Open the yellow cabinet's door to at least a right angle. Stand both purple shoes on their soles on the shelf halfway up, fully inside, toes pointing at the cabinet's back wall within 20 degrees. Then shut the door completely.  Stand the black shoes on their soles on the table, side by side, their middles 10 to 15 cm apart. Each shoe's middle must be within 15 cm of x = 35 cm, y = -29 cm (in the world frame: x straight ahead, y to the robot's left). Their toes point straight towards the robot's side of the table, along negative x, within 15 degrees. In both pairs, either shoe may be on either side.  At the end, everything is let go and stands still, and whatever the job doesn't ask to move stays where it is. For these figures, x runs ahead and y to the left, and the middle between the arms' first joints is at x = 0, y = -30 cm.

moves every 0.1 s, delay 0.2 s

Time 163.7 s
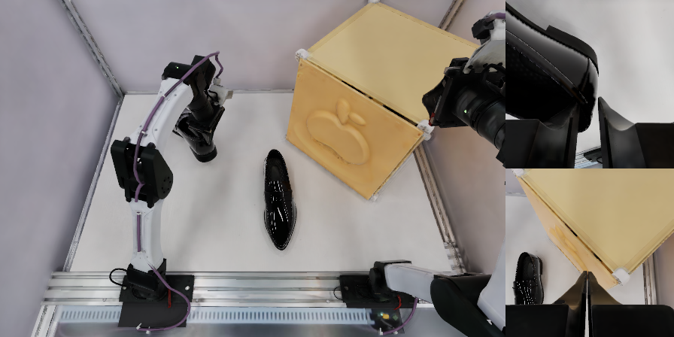C559 R572598347495536593600497506000 L459682382512598514592495461018

L489481487504469509490
L487482484502469511490
L485483481501469512490
L485483479500469512490
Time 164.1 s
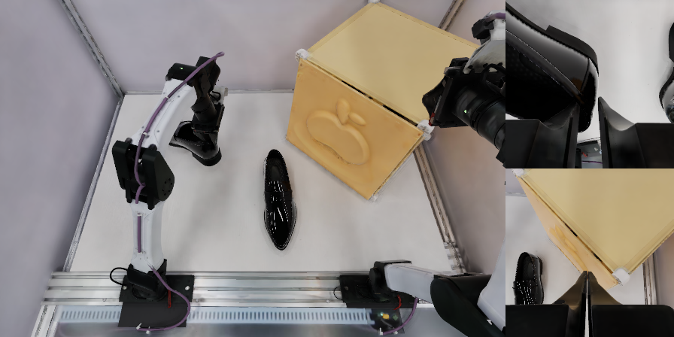C559 R572598347495536593600497506000 L463681380509599514599493488018

L484483479500469512490
L483483478500469512490
L483484478500469513490
L483485477499469513490
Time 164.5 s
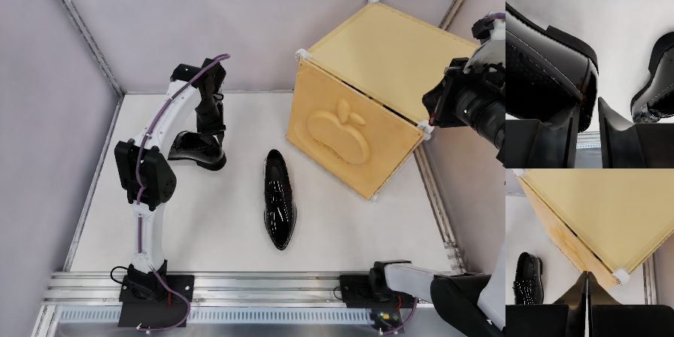C559 R572598347495536593600497506000 L467680378505599513599493513018

L483487476499469514490
L483488476498469513490
L482489475498469514490
L482489474498470513490
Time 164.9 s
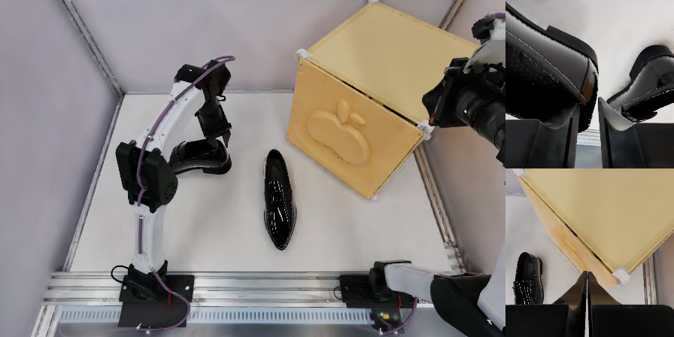C559 R572598347495536593600497506000 L471679375502599511590494544018

L481490473498470514490
L481490472497470513490
L482491472497470513490
L481492472497470513490
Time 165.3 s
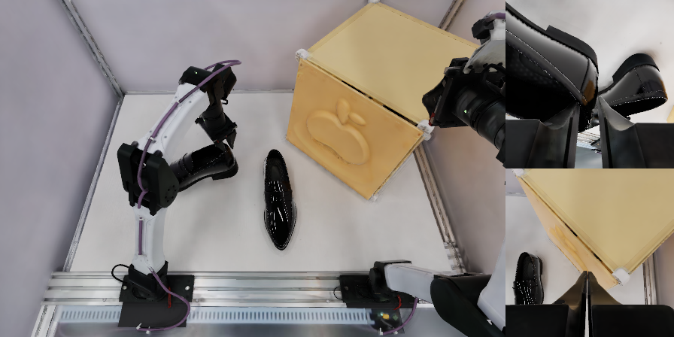C559 R572598347495536593600497506000 L475679373500600509576495565018

L481493471497471513490
L480493472497474513490
L478493473497477513490
L476493475497483513490
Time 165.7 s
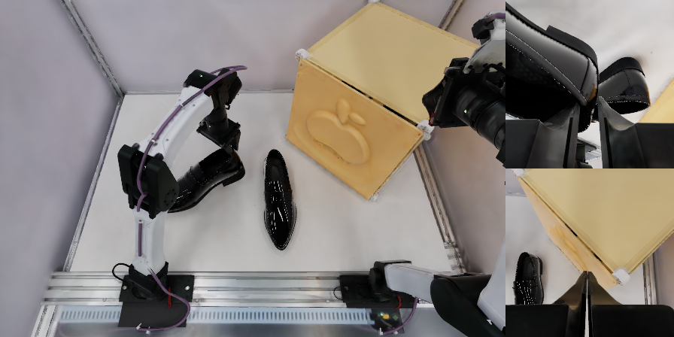C559 R572598347495536593600497506000 L479679370498600506553496585018

L474494477496487513490
L472497481496493514490
L471500483496496514490
L471502485496499514490
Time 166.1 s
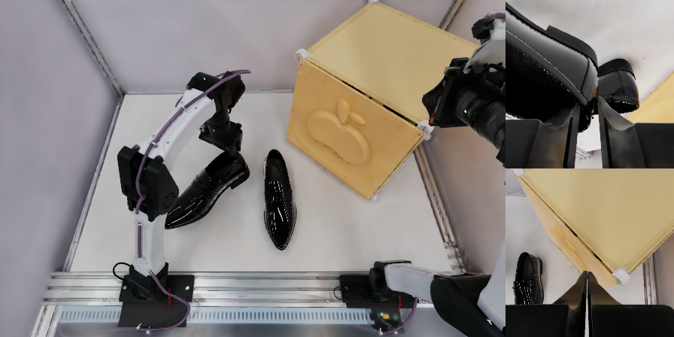C559 R572598347495536593600497506000 L480679370497600505541496591018

L472504486496500514490
L472506487496501514490
L472508489496501514490
L473510490496502514490
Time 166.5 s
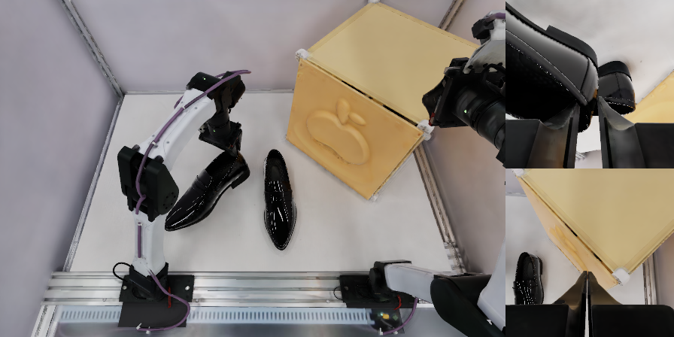C559 R572598347495536593600497506000 L480679370497600506539496592017

L473509489496502514490
L473509488495502514490
L472509486495502514490
L472508486494502514490
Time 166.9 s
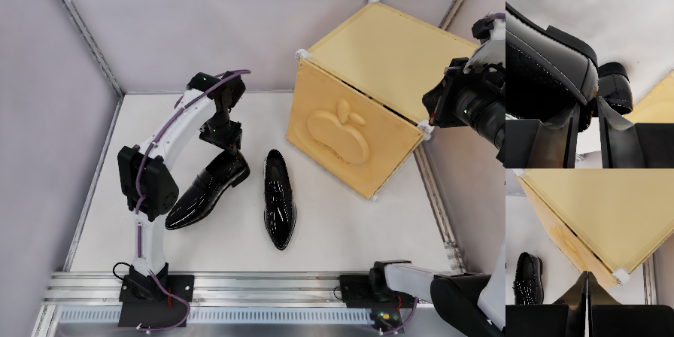C559 R572598347495536593600497506000 L480679371497600507539494592017

L472508486494501514490
L472507486494502514490
L472507486495502514490
L472507486495502514490
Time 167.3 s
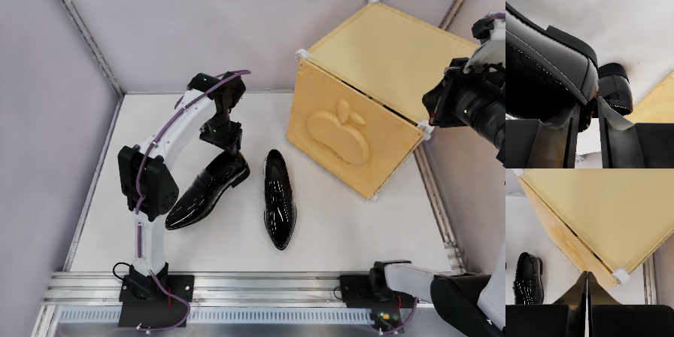C559 R572598347495536593600497506000 L480680371497600508539494592017

L472507486494502514490
L472507486494502514490
L473507485494502514490
L472507485494502514490
L472507485494502514490
L500500500500500500490
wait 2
L492502495498500504490
L486503492497501507490
L485503491497501508490
L485503490497501508490
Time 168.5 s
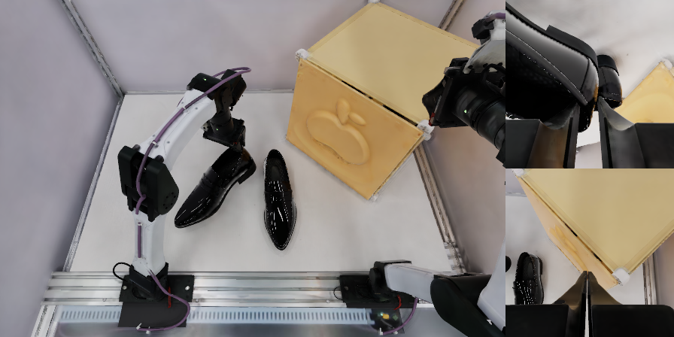C559 R572598347495536593600497506000 L484679374503599510538489592017

L487505493497499508490
L488507496497498507490
L486516497495494510490
L483524498493492512490
L479527500493488515490
L475526501493485517490
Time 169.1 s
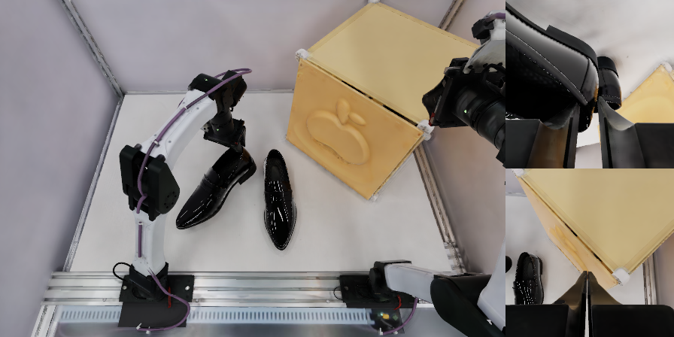C559 R572598347495536593600497506000 L484682374502600508534492594017

L472525499494485518490
L470525495493485519490
L471526494494488517490
L473527494494491515490
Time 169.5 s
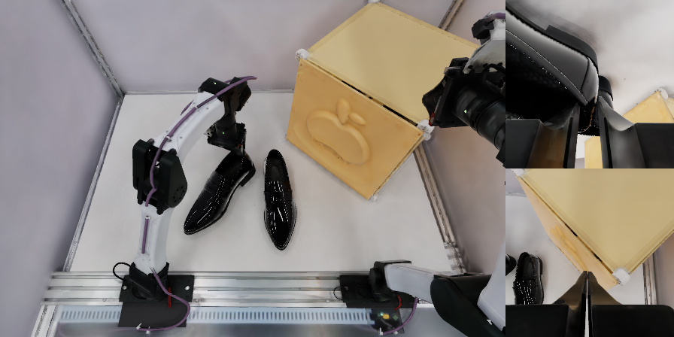C559 R572598347495536593600497506000 L483691378494600504521497598017

L475526494496495513490
L476526493496497512490
L476523491496499512490
L475519489495500512485
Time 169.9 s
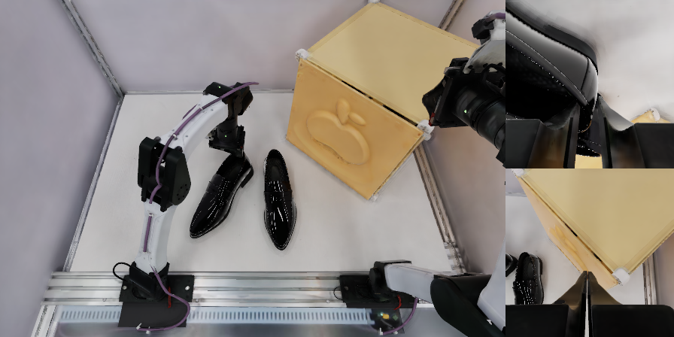C559 R572598347495536593600497506000 L482696380491599503513498599016

L475520489495500512540
L475520489494500512540
L475519489494500513540
L477514492496501512523
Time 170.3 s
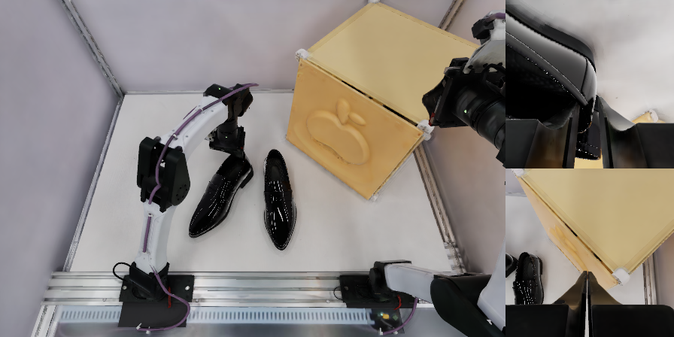C559 R572598347495536593600497506000 L482698379490599502512499599053

L478513493496501511520
L478513493496501511512
L478513493496501511500
L478513492496501511500
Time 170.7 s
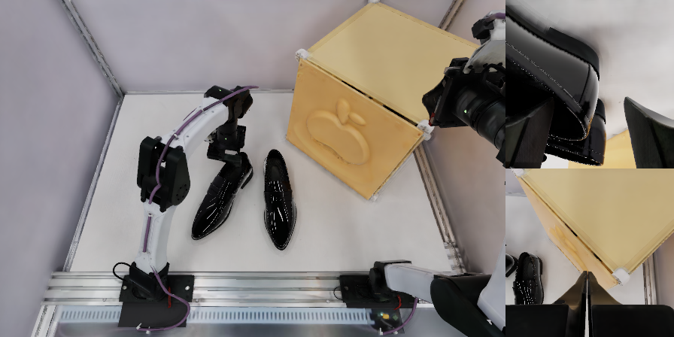C559 R572598347495536593600497506000 L481698379489599502512499599075

L478513493496501511500
L479513492496501511500
R496504502500498500540 L479513492496501511500
R493508504499498499540 L478513493496501511500
R485513506499495498540 L479513492496501511500
R478515506500493498537 L479513492496501511500
R474519509500492497533 L478513493496501511500
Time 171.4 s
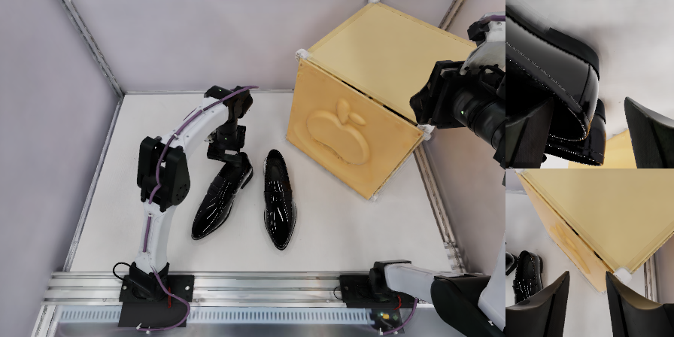C559 R570601347492538592599497510041 L481698379489599502512499599075

R472521511500493497521 L478513493496501511500
R473520514500493497500 L478513493496501511500
R473521516499494497500 L478511494497500511500
R473522517498494497500 L478508496499500511500
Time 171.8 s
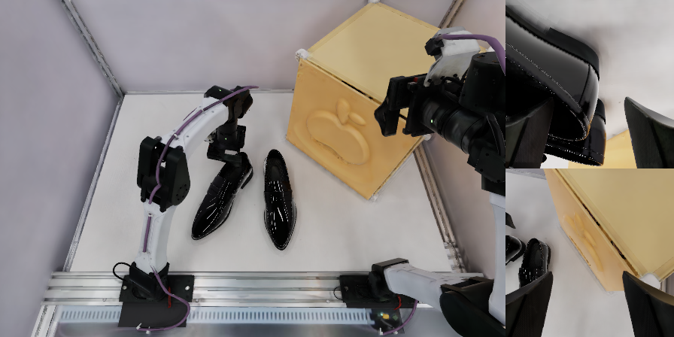C559 R560610349482542589597494523074 L481698379489599502512499599075

R470523517498494496500 L479505498500500510500
R476520516498495497500 L481504498499500509500
R475522516497495496500 L483494498500500508500
R474523516497495496500 L483484497501500507500
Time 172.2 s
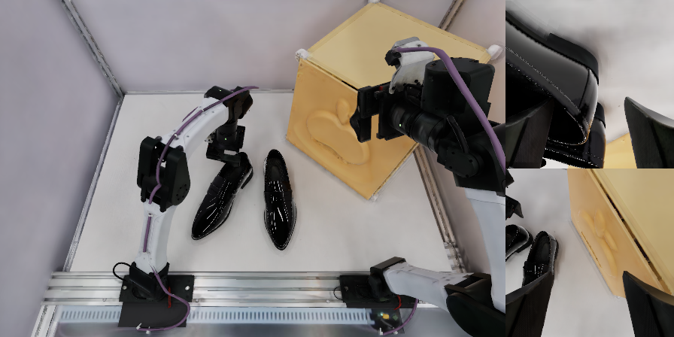C559 R550617352475547585594492532074 L480698379486599503512498599075

R469526516497494496500 L484475497503500506500
R473524514497495496500 L485474498503500505500
R474524514497495496500 L483468498504500504500
R472523513498494496500 L481460497506501504500
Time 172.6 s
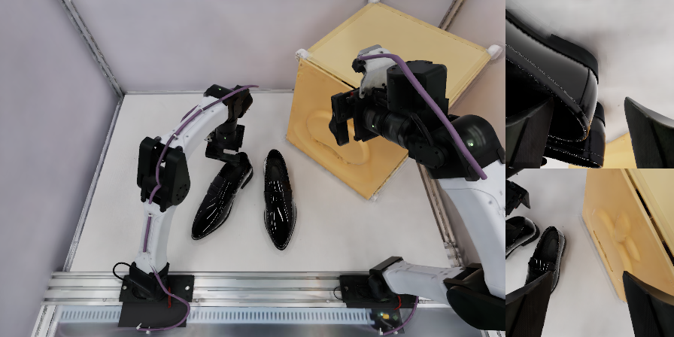C559 R541625355470552580591491540074 L480696379486599503512498599075

R467526513497492496500 L479453497507502503500
R474522511498494497500 L480457497506502503500
R473523512497493497500 L475460496507503504511
R471523511497492497500 L468466495506504504511
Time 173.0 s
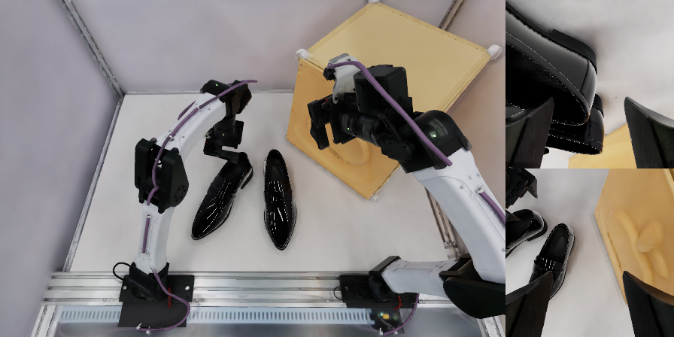C559 R532633358466557575588490547075 L479687379488599508513494599076

R463526511496490497500 L461468493506505505508
R469523509497491498500 L464475493505504505500
R468522510497491498500 L459477491506506505500
R467519511498491498500 L456479489507508505500
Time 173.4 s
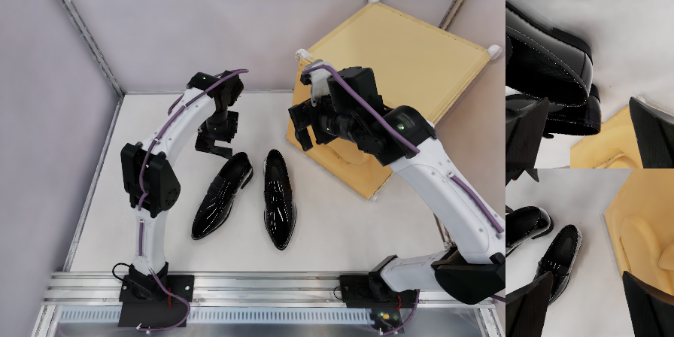C559 R523639360463561570584489554075 L474680378490599513514489598085

R463518513498490498500 L452480489508510505500
R459521514497489498500 L448475491511510503500
R460517515498489499500 L449475491512512503500
R459514515499489500500 L449478488512513503500
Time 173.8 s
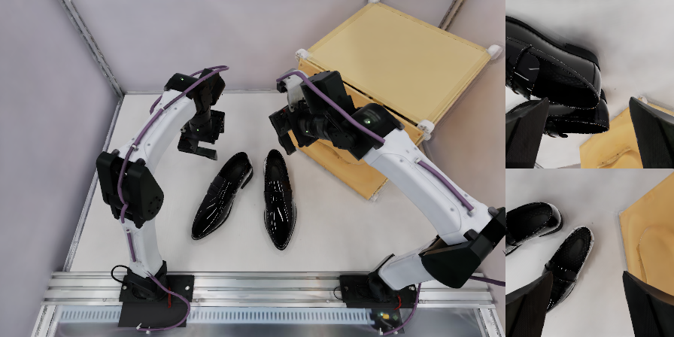C559 R514648363460566563579489561075 L463675375491598518519485597085

R470505511500491501500 L464485492509511503500
R469508510499491500500 L466486493508511503500
R469511510498491500500 L465487493508511503500
R463516512497489499500 L457488489508512503500
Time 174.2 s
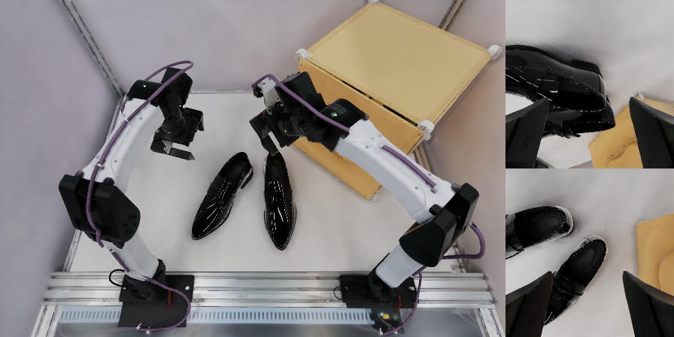C559 R505655367456569557573491567075 L451669372493596527526475593085

R471515508497491499500 L463488490507509504500
R472518507496491498500 L469486492508509504500
R471517505496490497500 L475489493507509504500
R466518507495489497500 L473493491506509504500
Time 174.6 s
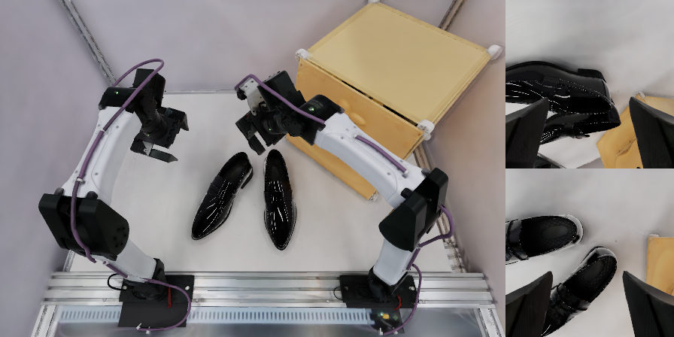C559 R496662370454573550568492573075 L440665369495594534531469590085

R463527506493488496500 L472494492506507504500
R466533503492488495500 L476493493506506504500
R471530502492489495500 L484494495505506504500
R476528500493490495500 L488497497503505504500
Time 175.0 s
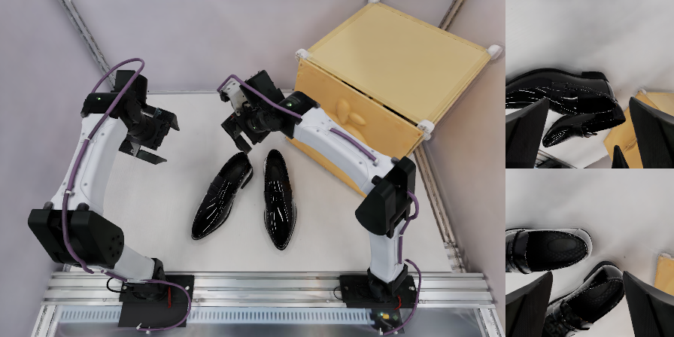C559 R484670375451576542560494580075 L434663367497592538537465586085

R480523498494491496500 L491500498502503504500
R485522496495493497500 L492501498502502503500
R490517495495494497500 L492501498502501503500
R493515495496495498500 L492501498502501503500
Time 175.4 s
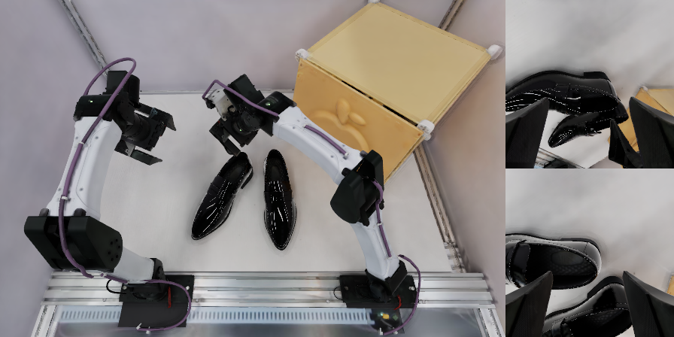C559 R478677377451579536555496584075 L434662367498592539539465585085

R494512497497496499500 L492500499502501503500
R496511496498497499500 L492499499502501503500
R496512497498497499500 L492499499502500504500
R495514498498497499500 L492499499502500504500
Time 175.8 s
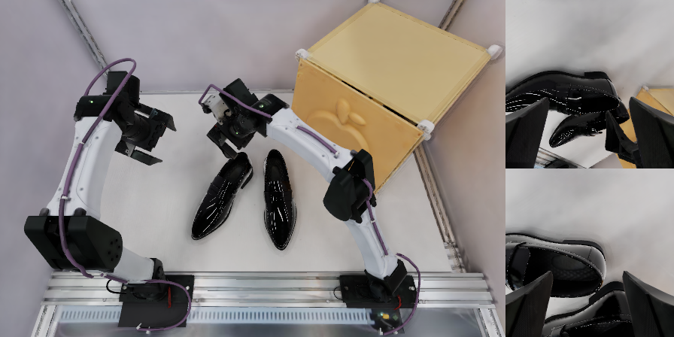C559 R477681377451581533553497585075 L434663367498592539540465585085

R495515497498497499500 L491499499502500504500
R498515497497498498500 L492499499502500503500
R501514497497499498500 L492499499502500503500
R502513497497499498500 L492499499502500503500
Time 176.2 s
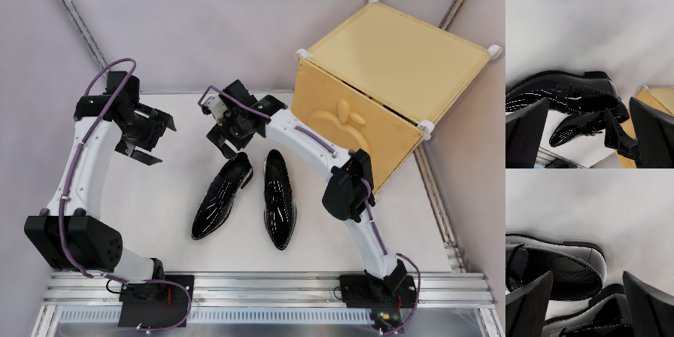C559 R476682377451581533552497585075 L434663367498592539540465585085

R502512497497499498500 L492499499502500503500
R502511497497499498500 L492499499502500503500
R501511497497499498500 L493499499502500503500
R501511497497499498500 L495499499502500503500
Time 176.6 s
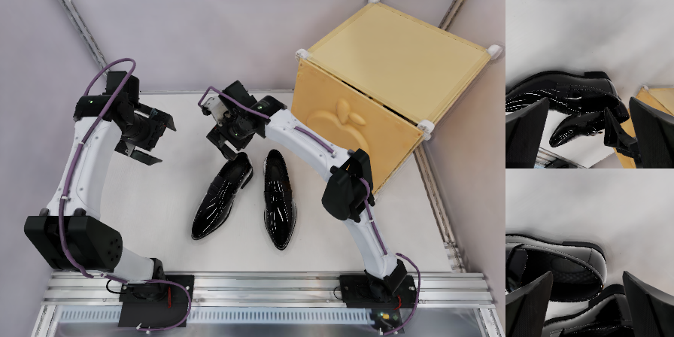C559 R476683377451581532552498585075 L433662367498592539540465585085

R501510497497499498500 L496500500
R501509497498499499500 L496501500
R501507496 L496502500
R501507496 L497501500
